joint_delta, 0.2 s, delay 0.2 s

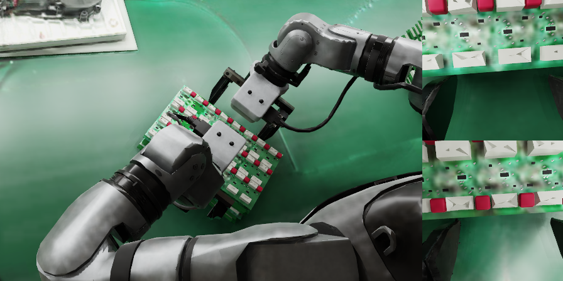R joints -70 -32 78 32 11 -7 64, 267 -42 17, -23 33 -92, 81 59 1, 80. L joints -34 52 -43 -34 -80 75 30, 177 67 19, 19 -34 -92, -82 -57 4, 80. Camera -30 373 724, 33 -44 -84, -33 -88 33

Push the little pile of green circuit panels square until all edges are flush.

R499499504502499510502499 L497501496505502511510500
